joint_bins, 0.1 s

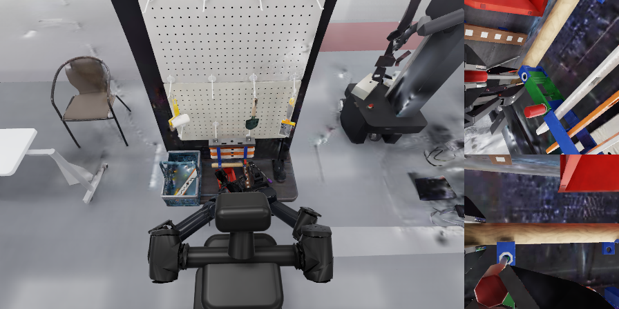R joints -31 -16 66 -53 39 18 -33, 602 -85 127, 95 30 -1, 1 0 100, 24. L joints -19 21 -57 -93 83 -6 31, 502 -36 162, 79 -42 -45, 2 -71 71, 13. Camera -156 18 1342, 57 1 -82, 0 -100 -1

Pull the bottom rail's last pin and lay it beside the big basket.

128 128 128 128 128 128 128 0 129 137 131 118 131 130 131 0
